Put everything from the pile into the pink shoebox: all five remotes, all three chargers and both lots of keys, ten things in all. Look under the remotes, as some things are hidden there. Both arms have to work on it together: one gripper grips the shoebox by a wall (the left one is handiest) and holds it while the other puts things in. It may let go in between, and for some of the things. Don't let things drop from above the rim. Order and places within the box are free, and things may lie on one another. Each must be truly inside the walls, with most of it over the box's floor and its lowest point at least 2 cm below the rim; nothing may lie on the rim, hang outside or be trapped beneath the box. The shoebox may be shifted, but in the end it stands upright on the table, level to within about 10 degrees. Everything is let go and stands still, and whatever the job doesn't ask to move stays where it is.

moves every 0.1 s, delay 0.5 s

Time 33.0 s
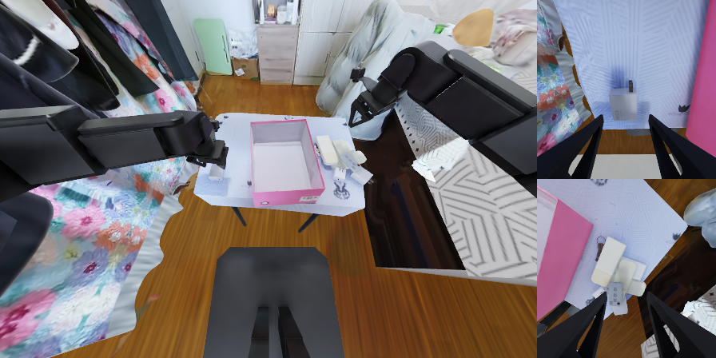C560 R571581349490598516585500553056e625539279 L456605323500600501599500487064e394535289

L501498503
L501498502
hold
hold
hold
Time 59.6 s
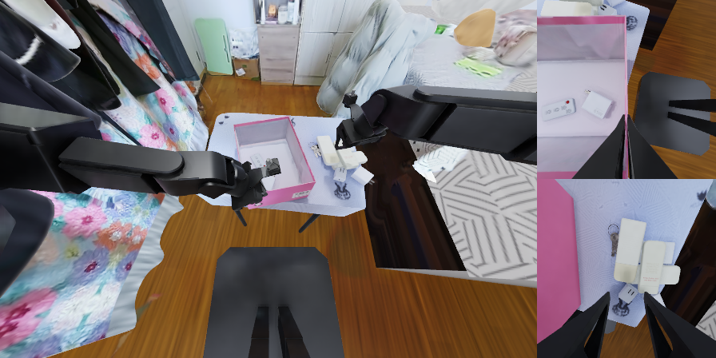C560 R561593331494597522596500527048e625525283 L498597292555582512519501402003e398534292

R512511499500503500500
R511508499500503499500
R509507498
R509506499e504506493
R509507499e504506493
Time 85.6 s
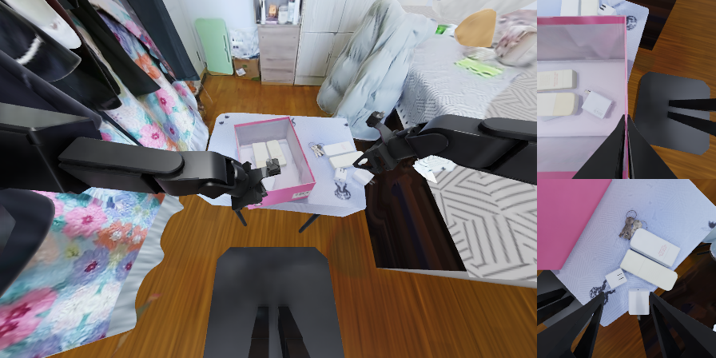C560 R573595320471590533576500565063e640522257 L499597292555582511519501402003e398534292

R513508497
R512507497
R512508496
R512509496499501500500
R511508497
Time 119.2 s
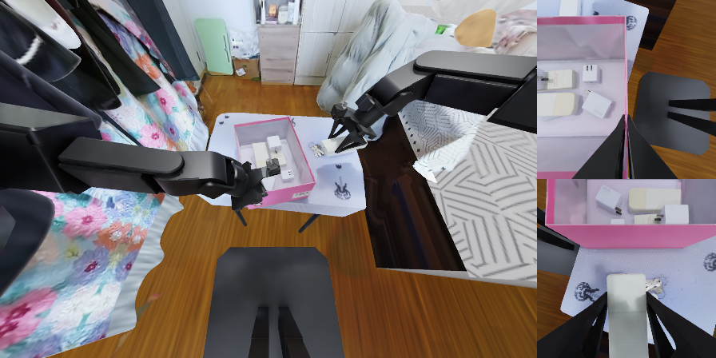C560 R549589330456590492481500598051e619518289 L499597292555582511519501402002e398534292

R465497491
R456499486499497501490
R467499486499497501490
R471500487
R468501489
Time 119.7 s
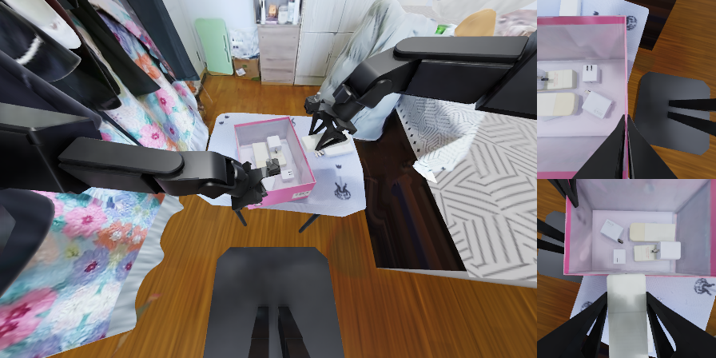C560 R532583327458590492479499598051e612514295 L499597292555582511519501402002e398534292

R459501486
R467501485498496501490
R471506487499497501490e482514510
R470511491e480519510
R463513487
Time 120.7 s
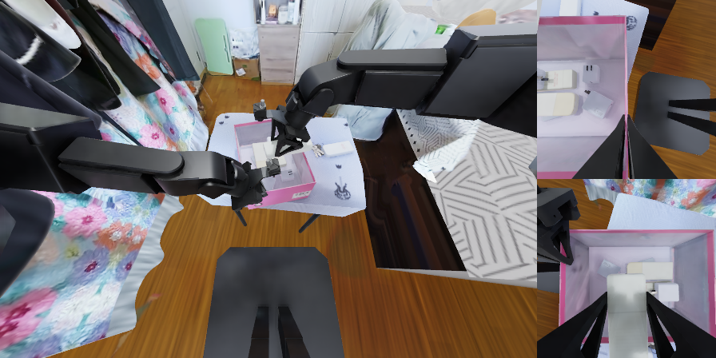C560 R503585321457590492480499598051e595521305 L499597292555582511519501402002e398534292

R500521501
R499521499
R498518498e496517499
R498514499e497515499
R496511500
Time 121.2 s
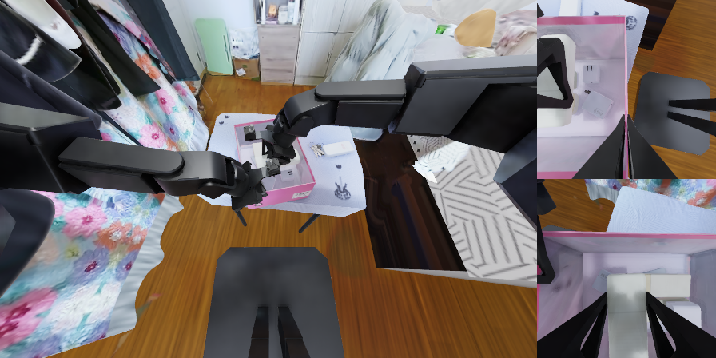C560 R498597319457590492479499598051e590529307 L499597292555582511519501402002e398534292

R496508501
R496508501
R497510499
R498510499
R498507499
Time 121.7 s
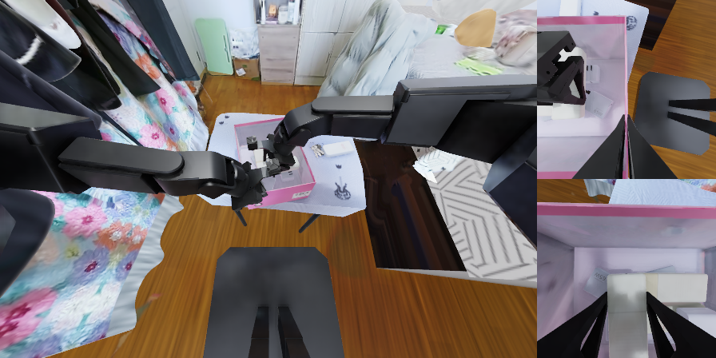C560 R499606319457590491479499598051e589535306 L499597292555582511519501402002e398534292

R498504500
R497503500
R497503499
R497502499
R498502499
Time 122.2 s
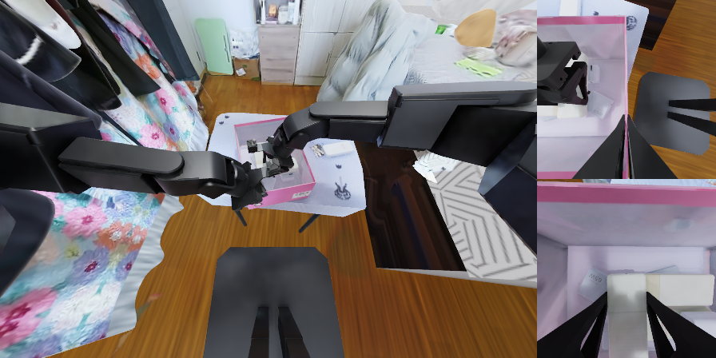C560 R498608319457590492479499598051e588537306 L499597292555582511519501402002e398534292

R498502499
hold
hold
hold
hold
R501500500500500500523
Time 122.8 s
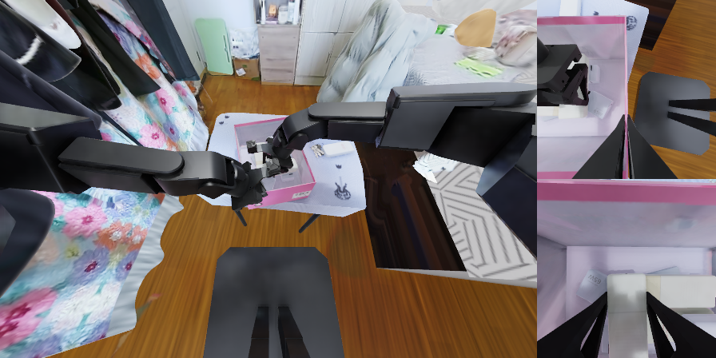C560 R498609319457590491479499598051e588537306 L499597292555582511519501402002e398534292

R500500500500500500523
R501490500500500500521
R501480500
R503461502
R505446504
R515442508503500498500
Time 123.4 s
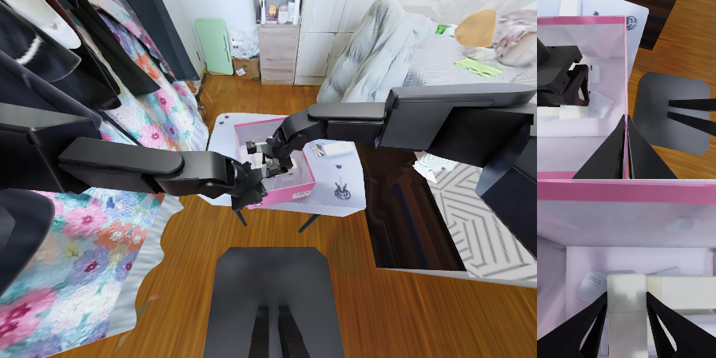C560 R498609319457590491479499598061e588537306 L499597292555582511519501402002e398534292

R523445509503500494500
R528465511503499494500e519476493
R533484513503499495500e521489491
R537498514501501496500
R540501517501502495500
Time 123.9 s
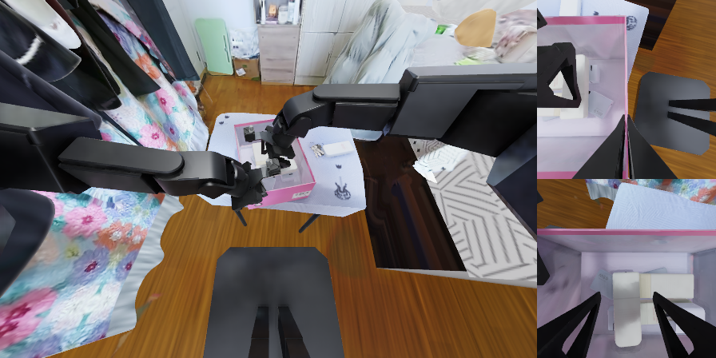C560 R499596320458590490480501598073e590530307 L499597292555582511519501402002e398534292

R541500520502503494500
R540498521503503494500
R540501521503502494500
R540504520502502494500
R540505519501503494500
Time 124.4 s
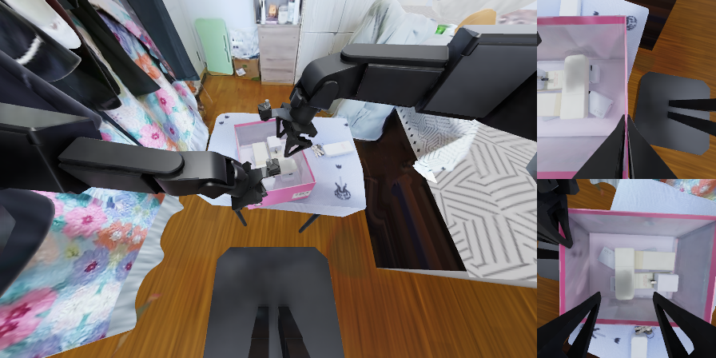C560 R512584324467594492476500597073e597520304 L499597292555582511519501402002e398534292

R540506519502503494500
R540508519503503494500
R539509518502503494500e511506493
R538512516501502494500e509509494
R536516515501503496500
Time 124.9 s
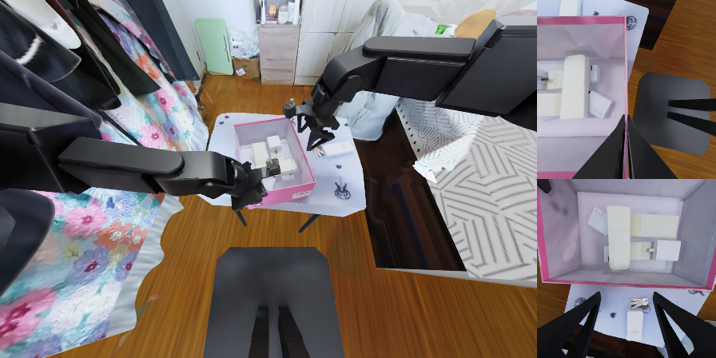C560 R529587332477597494475500597073e603518301 L499597292555582511519501402002e398534292

R536516515501503496500
R537514515501503495500
R536514515501503495500
R533513513501503496500
R524509509500504498500
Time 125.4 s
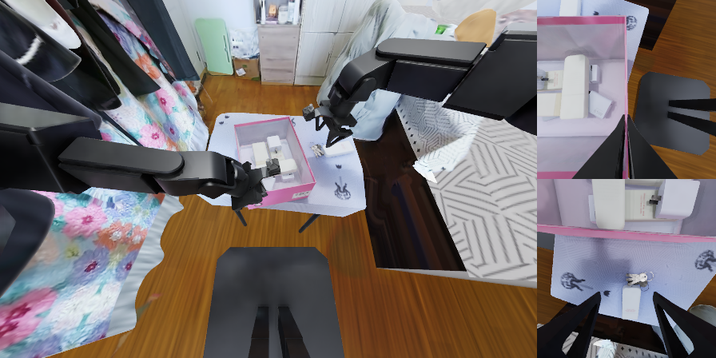C560 R546592340488599498474499597073e607519299 L499597292555582511519501402002e398534292

R517510505500503499500
R514513504
R511515501499502499500
R509512502
R507508503
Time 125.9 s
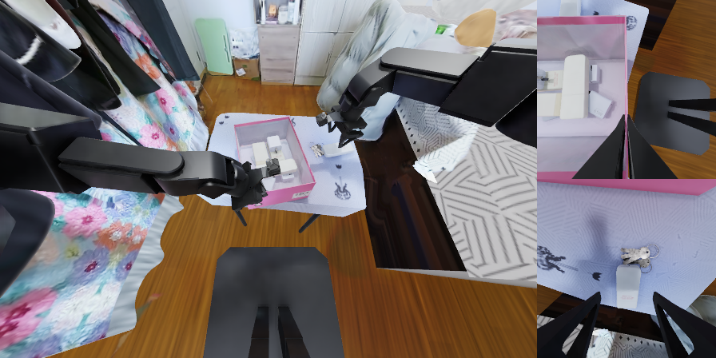C560 R560600346497600500475499597073e608523298 L499597292555582511519501402002e398534292

R503506502
R502506501500500500500
R502506501
R502506502
R502505501
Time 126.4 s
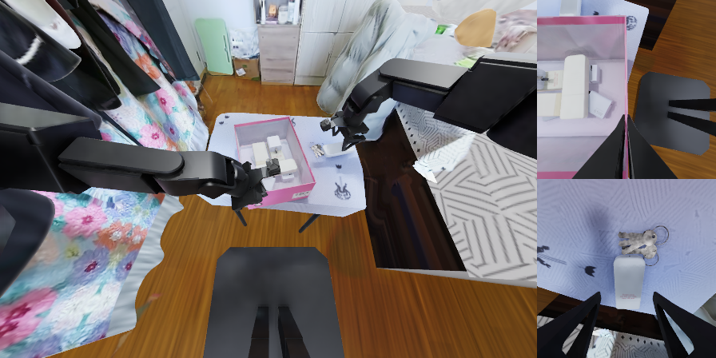C560 R566606348499600500477500597073e608527297 L499597292556582511519501402002e398534292

R500502501
Re499496501
Re499495501
R501498501
R499496503
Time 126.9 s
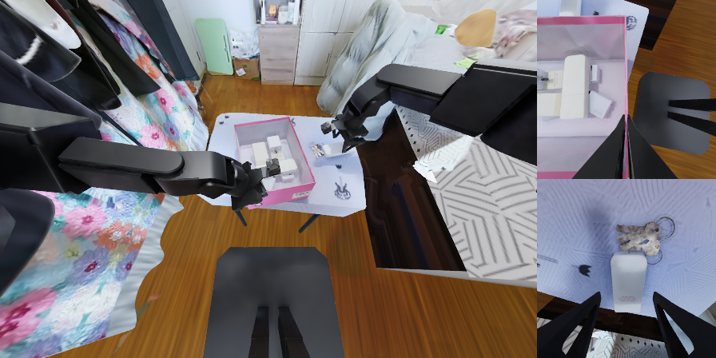C560 R568610348500600500477500597073e608529297 L499597292555582511519501402002e398534292

R499496502
R499498501
hold
hold
hold
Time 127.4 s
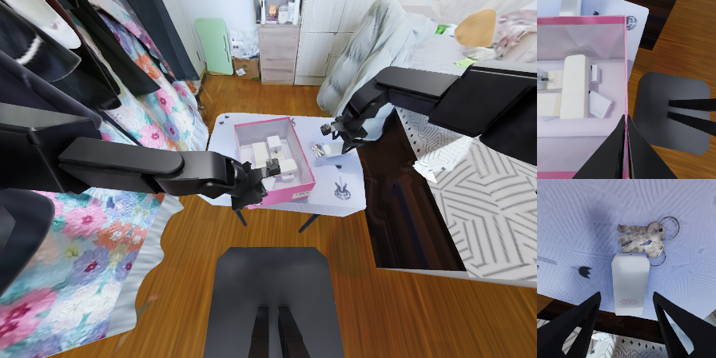C560 R568611348499600499477501597073e607529298 L499597292555582511519501402002e398534292

R500503500
R501505501
R503507501
R504508501500501499500
R504511500
R503511499
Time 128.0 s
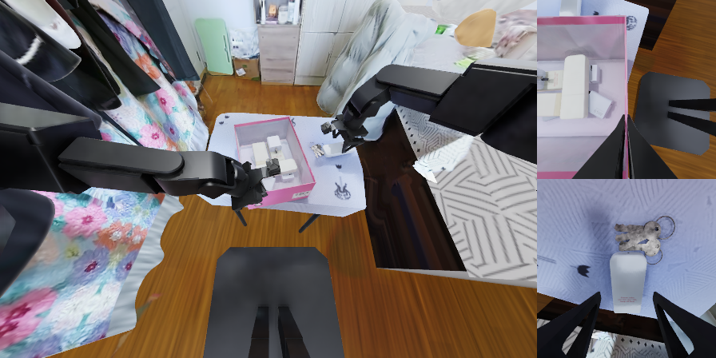C560 R568610349499600500477500597073e607528298 L499597292555582511519501402002e398534292

R503511499
R503511499
R503511498
R502511498
R501510499e497501502
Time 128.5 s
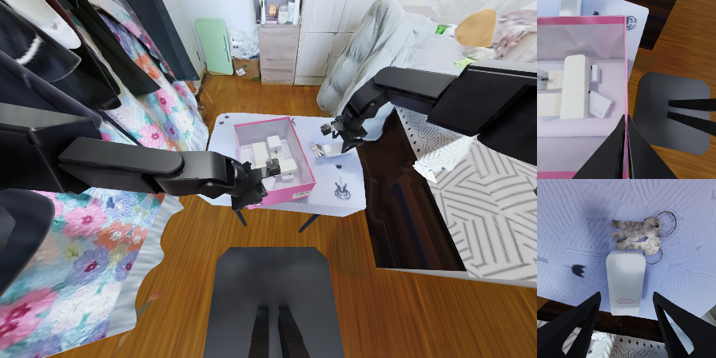C560 R569612350500600501477499597073e606529298 L499597292555582511519501402002e398534292

R501510499e497501502
R503507498
R504502500
R503502500
R503502500
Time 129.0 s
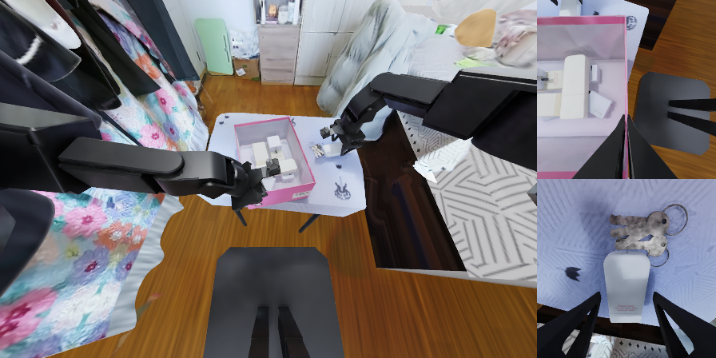C560 R569615350499600501477499597073e606531298 L499597292555582511519501402002e398534292

R503502500
R503502500
R502501500
hold
hold
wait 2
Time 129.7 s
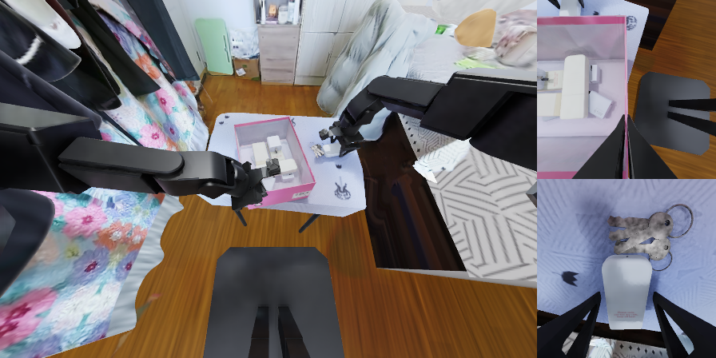C560 R569617349499600500477500597073e605531299 L499597292555582511519501402002e398534292

R501501499500500500460
R501501499500500500460
R501501499500500500460
R500501499500500500460
R500501499500500500460
R499501499500500500460
R498491498
R496480498
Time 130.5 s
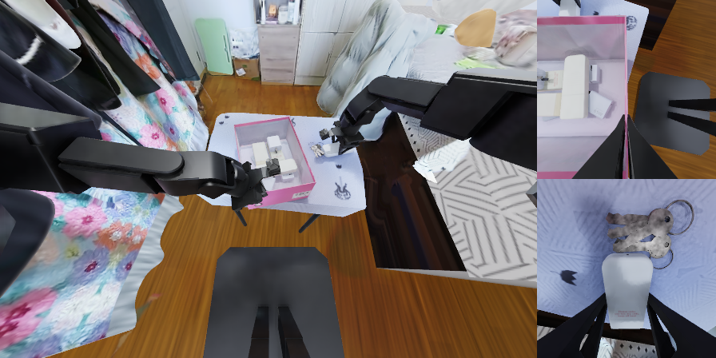C560 R569617350500600500477499597052e605531299 L499597292555582511519501402002e398534292

R488464495500502501490
R481451493502506501490
R475450490503506500490
R470454483501505500490
R465458479501505499490
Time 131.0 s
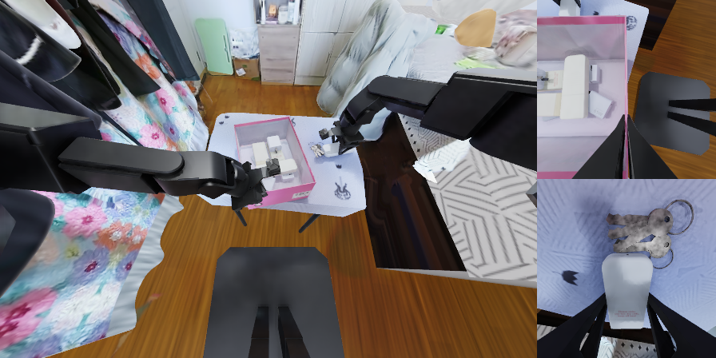C560 R569616349500600500478500598052e605530299 L499597292555582511519501402002e398534292

R461459478501505500490
R463469478501503500490
R466479479501503500490
R466484479500503501490
R461487479500501501490e482479510
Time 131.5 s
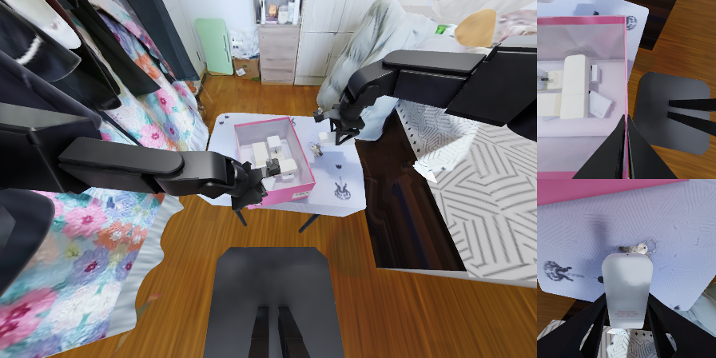C560 R557596344499600500495500600052e608520297 L499597292555582511519501402002e398534292

R460489479501502501490e477476512
R464490479501501498490
R463495476499501500490
R463497477500502500490
R462497476500502500490e471487513
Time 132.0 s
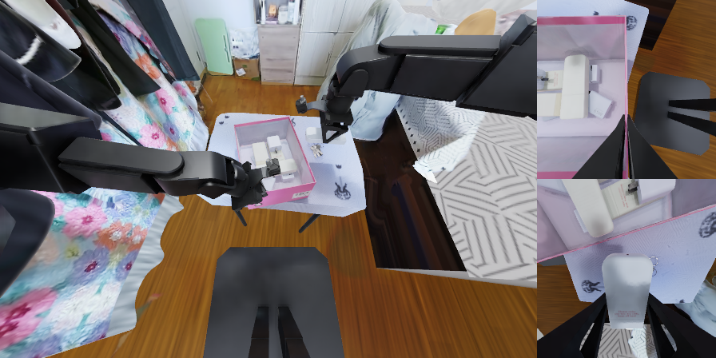C560 R542586335499600500510500599052e607515299 L499597292556582511519501402002e398534292

R462499474499502500490e468486513
R465498478501501498490
R465498478500502500490
R477513483499502501490
R487528488499501501490e482510507
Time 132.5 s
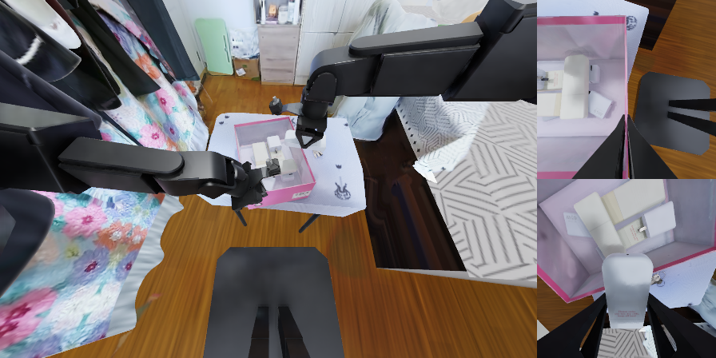C560 R525584328499600501521499598052e596510304 L499597292555582511519501402002e398534292

R496534492499503499490e486512506
R499520496
R496515498
R499516503
R500517502
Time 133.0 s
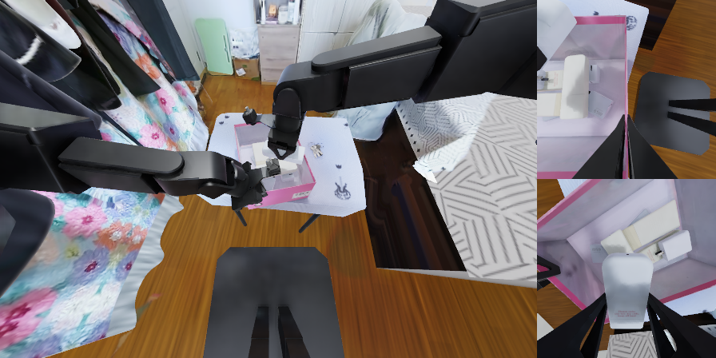C560 R510587320498600502529499596052e583509309 L499597292555582511519501402002e398534292

R500515500
R499510502
R499508502
R498508501
R498508501
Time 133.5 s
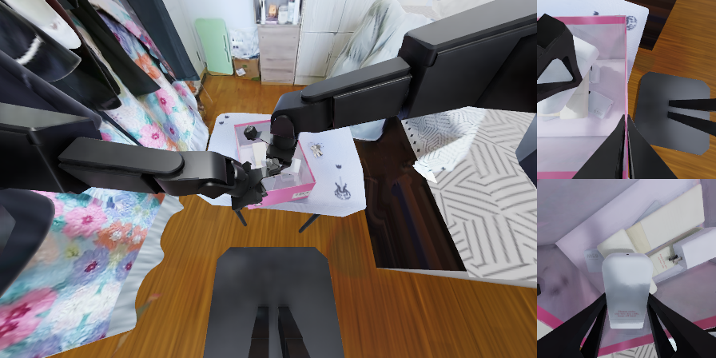C560 R510598318499600501531499595052e580514311 L499597292555582511519501402002e398534292

R498507501
R499507502
R499504502
R499501501
hold
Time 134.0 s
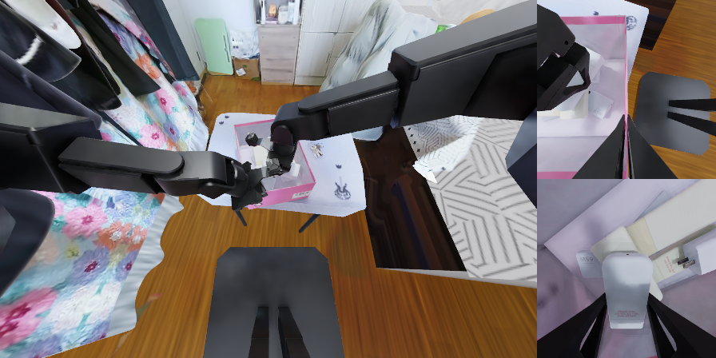C560 R510604318500600501531500595052e579518311 L499597292555582511519501402002e398534292

hold
hold
hold
hold
hold
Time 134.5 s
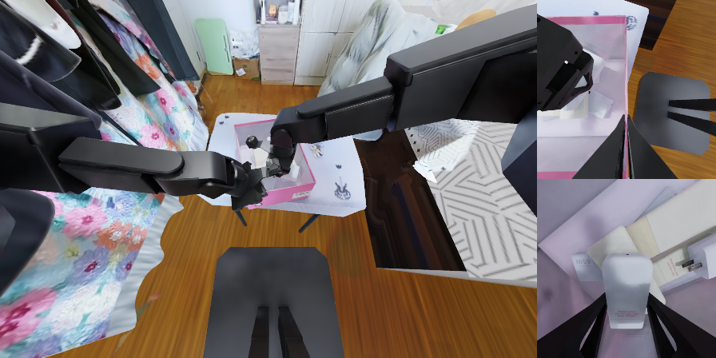C560 R510606318500600500531500595052e578519311 L499597292555582511519501402002e398534292

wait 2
R500500501500500500523
R500500501500500500523
R500490501500500500521
R500480500
R499462500500501501500
R498449498
R505451503502507504500
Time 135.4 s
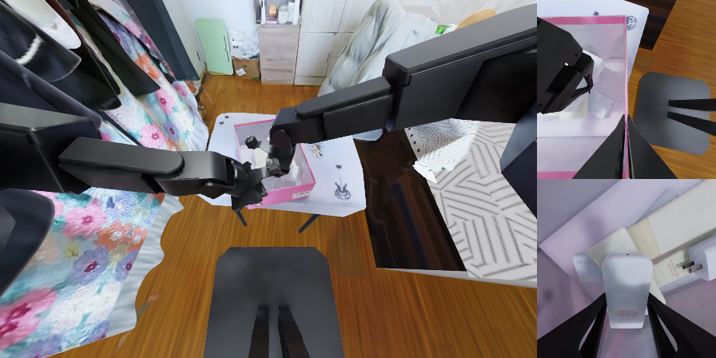C560 R510606318500600500531500595062e578519311 L499597292555582511519501402002e398534292

R515461509503515504500
R526480513501515503500
R528492516501512503500
R529497518500513502500
R530498520500514503500
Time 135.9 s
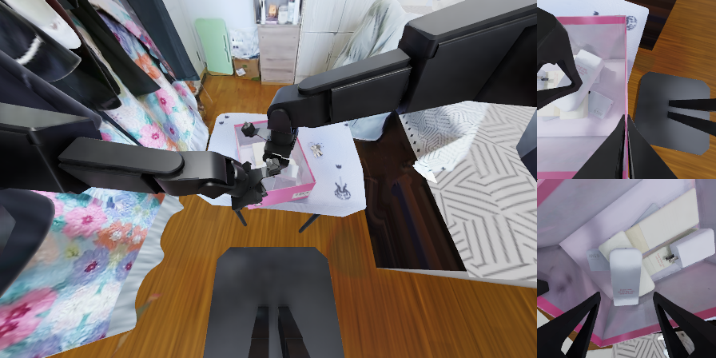C560 R509592320500600501534499594074e580511311 L499597292555582511519501402002e398534292

R530498524502514503500
R531498524501514502500e521497489
R531501523501515502500e519499490
R532502525502515502500
R530503521501514502500
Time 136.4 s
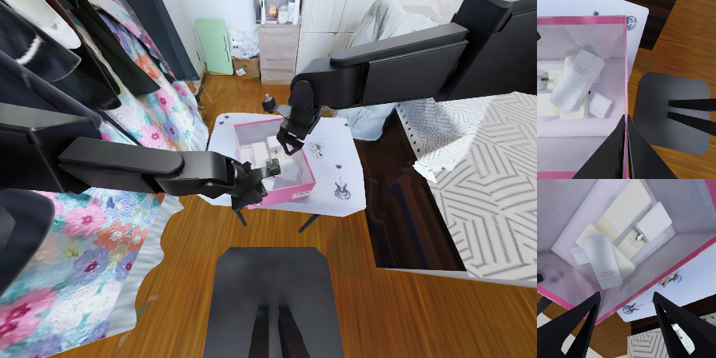C560 R521585327498600504554498584074e591507306 L499597292555582511519501402002e398534292

R528512519501515502500
R525522516500515502500
R522522510499513502500
R520525509500513502500
R517528509500513502500
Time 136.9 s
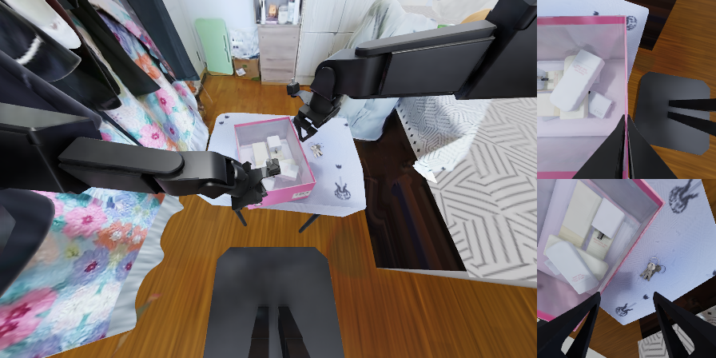C560 R533585339495600509571497570074e599507302 L499597292555582511519501402002e398534292

R516531506499513502500
R511519504499509502500e506519497
R507515502500505502500e505516497
R506515503501504501500
R508518500499504500500
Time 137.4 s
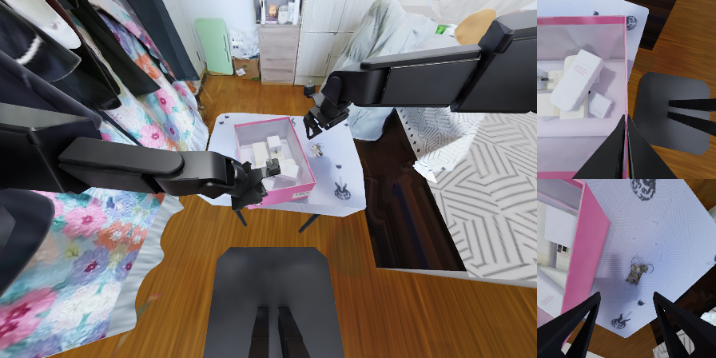C560 R542594346495599513585497553074e603513301 L499597292555582511519501402002e398534292

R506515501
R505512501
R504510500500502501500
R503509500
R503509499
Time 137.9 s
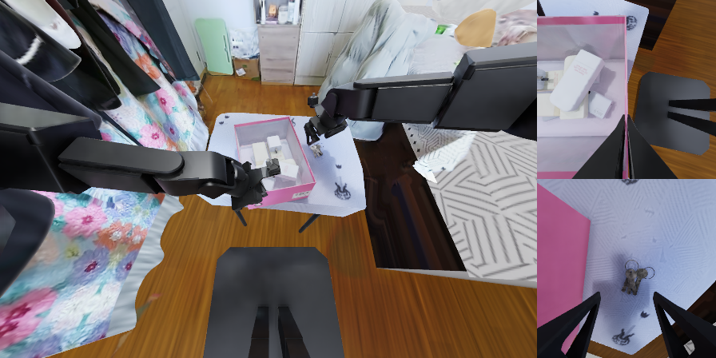C560 R545604348494599513590499544074e603521301 L499597292555582511519501402002e398534292

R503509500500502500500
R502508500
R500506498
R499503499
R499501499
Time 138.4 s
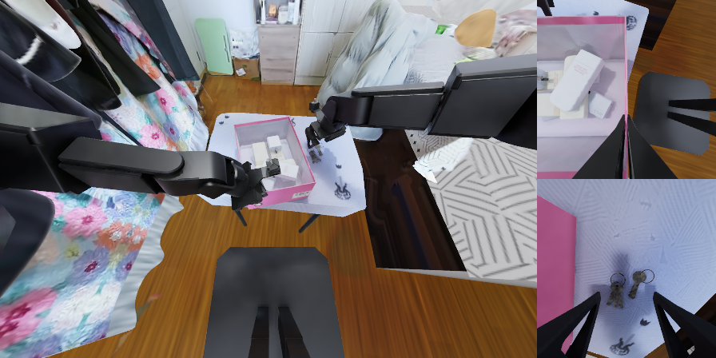C560 R547609349494599513591500541074e603524301 L499597292555582511519501402002e398534292

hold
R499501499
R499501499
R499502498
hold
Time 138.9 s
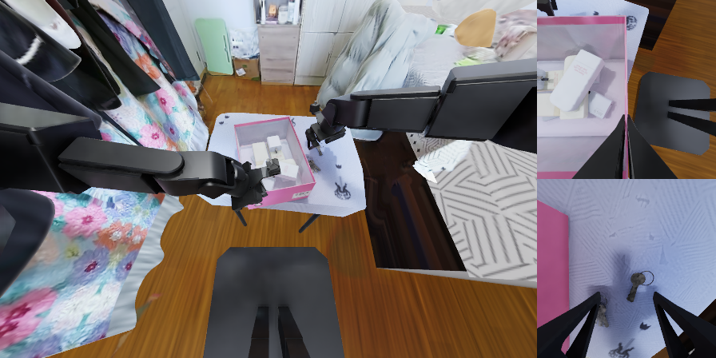C560 R548611349495599514592499540074e603526301 L499597292555582511519501402002e398534292

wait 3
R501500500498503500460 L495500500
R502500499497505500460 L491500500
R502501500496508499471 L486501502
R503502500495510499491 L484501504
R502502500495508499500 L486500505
